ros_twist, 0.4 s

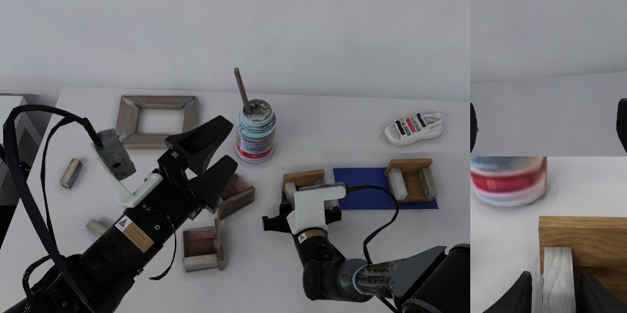R 398 -53 28, 88 18 -43, 20 -98 0, 26. L 282 69 349, 78 -62 12, -10 6 99, 84. Camera -5 38 762, 56 3 -83, 6 -100 0

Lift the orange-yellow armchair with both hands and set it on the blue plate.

right_twist: {linear: {x: 0.001, y: 0.001, z: 0.000}, angular: {x: 0.01, y: -0.01, z: 0.00}}
right_gripper: {position: 0.015}
left_twist: {linear: {x: 0.000, y: -0.002, z: 0.000}, angular: {x: 0.00, y: 0.00, z: 0.00}}
left_gripper: {position: 0.084}
